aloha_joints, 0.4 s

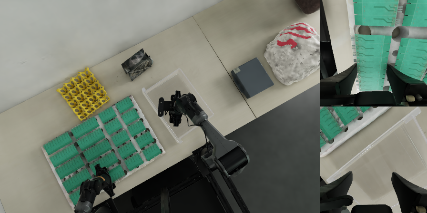R joints 5 87 -57 11 60 -58, 276 -243 142, 7 14 -99, 84 -55 -2, 82. L joints -29 82 -26 -10 38 -114, 141 193 50, -5 -10 -99, 100 5 -5, 61. Camera 194 -121 1111, 13 -8 -99, -48 -88 0
[-0.502, 1.436, -0.448, -0.174, 0.669, -1.986, 0.61, 0.080, 1.514, -0.997, 0.187, 1.045, -1.010, 0.83]

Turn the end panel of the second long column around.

[-0.503, 1.400, -0.468, -0.161, 0.725, -1.995, 0.51, 0.080, 1.514, -0.997, 0.187, 1.045, -1.010, 0.83]
